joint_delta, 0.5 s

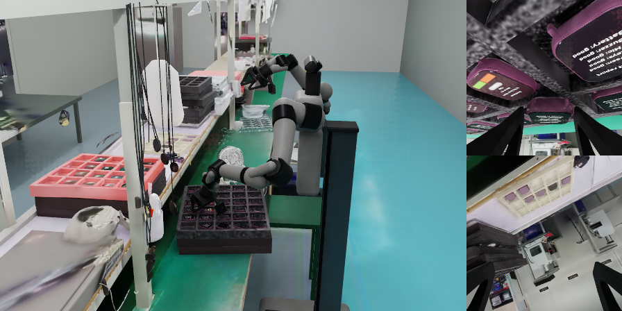R joints 42 72 126 -139 30 -39 -90, 279 -248 562, 79 2 -62, 29 87 39, 89. L joints -13 53 -34 -119 -122 -49 -18, 437 144 118, 47 -23 -85, 43 90 -1, 46. Camera 42 1792 968, 14 -93 -34, -99 -15 0

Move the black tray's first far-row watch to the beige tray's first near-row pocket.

L497501500501500500500484
